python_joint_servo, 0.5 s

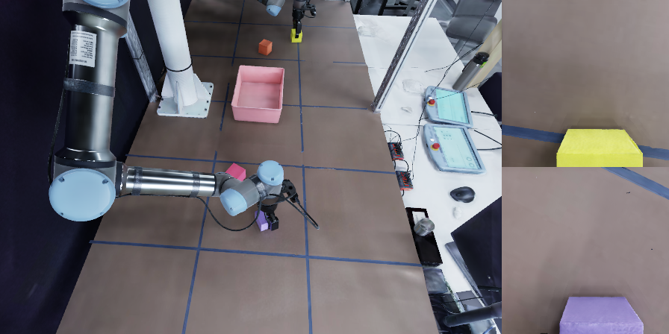R joints 61 -97 89 -56 128 12, 439 -674 39, 0 0 -100, 43 -90 0, 87. L joints -63 -105 -72 -119 -129 -44, 585 613 39, 0 0 -100, 14 -99 0, 87. Camera 412 -1133 1017, -4 58 -82, 100 7 0
right.servo_j([1.069, -1.693, 1.549, -0.984, 2.229, 0.207])
right.gripper.move(0.087)
left.servo_j([-1.106, -1.833, -1.254, -2.085, -2.259, -0.766])
left.gripper.move(0.087)

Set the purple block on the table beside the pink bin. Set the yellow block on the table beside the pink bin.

right.servo_j([1.065, -1.693, 1.548, -0.980, 2.227, 0.210])
right.gripper.move(0.047)
left.servo_j([-1.103, -1.835, -1.251, -2.087, -2.258, -0.768])
left.gripper.move(0.047)
